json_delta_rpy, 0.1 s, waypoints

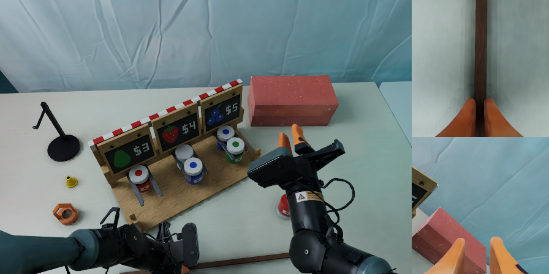R 331 -224 276, 100 -5 -3, -1 -70 71, 24. L 164 -2 16, 3 -43 -90, -100 -7 0, 10. Camera -13 -46 746, 59 -3 -80, -5 -100 0

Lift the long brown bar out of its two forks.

{"right": {"position": {"x": 8.4, "y": 7.9, "z": -18.1}, "rotation": {"roll": 5.0, "pitch": 4.2, "yaw": 2.5}, "grip": 0.64}, "left": {"position": {"x": -0.8, "y": 5.3, "z": 9.6}, "rotation": {"roll": 0.1, "pitch": 0.4, "yaw": -0.2}, "grip": 0.30}}
